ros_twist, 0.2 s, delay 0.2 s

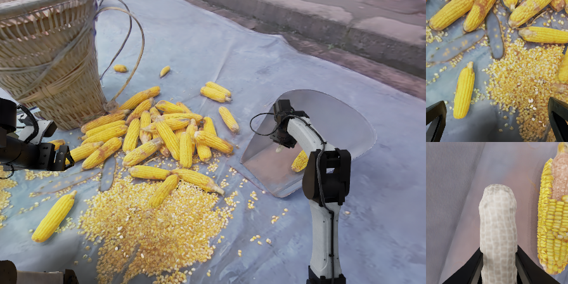R 550 -363 110, 42 -30 -86, -57 -82 1, 26. L 277 399 305, 47 1 -88, 1 -100 -1, 98. Camera -119 -35 798, 70 -2 -72, -1 -100 2

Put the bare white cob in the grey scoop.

right_twist: {linear: {x: 0.017, y: -0.014, z: -0.064}, angular: {x: -0.01, y: 0.01, z: -0.01}}
right_gripper: {position: 0.000}
left_twist: {linear: {x: 0.000, y: 0.000, z: 0.000}, angular: {x: 0.00, y: 0.00, z: 0.00}}
left_gripper: {position: 0.098}
